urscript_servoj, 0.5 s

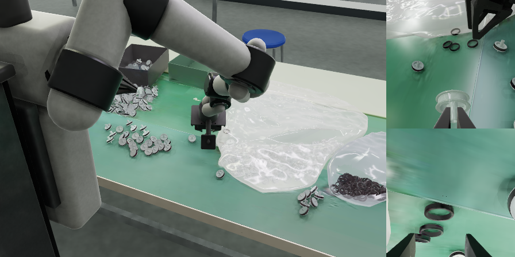R joints -47 40 -71 -85 -105 -29 -17, 488 -136 29, 46 20 -87, -39 92 1, 32. L joints -14 61 -36 -102 24 -22 -39, 450 101 135, 30 -90 -32, -94 -22 -27, 4. Camera -441 -506 692, 76 34 -55, 41 -91 0
servoj([-0.8244, 0.7038, -1.2389, -1.4913, -1.8280, -0.4977, -0.2890]) # right
rq_move(163) # right
servoj([-0.2463, 1.0569, -0.6305, -1.7882, 0.4160, -0.3845, -0.6751]) # left
rq_move(243) # left

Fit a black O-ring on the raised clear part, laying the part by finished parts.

servoj([-0.7882, 0.6390, -1.2189, -1.3903, -1.8749, -0.4917, -0.2457]) # right
rq_move(161) # right
rq_move(255) # left
